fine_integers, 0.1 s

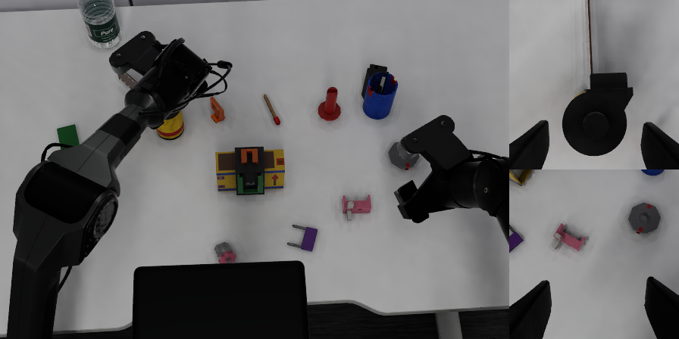R 257 -242 169, 43 24 -87, 49 -87 0, 65. L 457 126 96, 34 19 -92, 62 -78 7, 63. Camera -193 17 1144, 45 -2 -89, -5 -100 0
25661,-24162,16896,-28253,-7450,-7399,6526,45679,12649,9644,-28431,-10213,-5953,6255

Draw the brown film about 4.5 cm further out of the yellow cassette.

24641,-26099,16922,-28830,-6077,-7264,6554,45304,11995,6709,-27718,-10633,-5569,6154
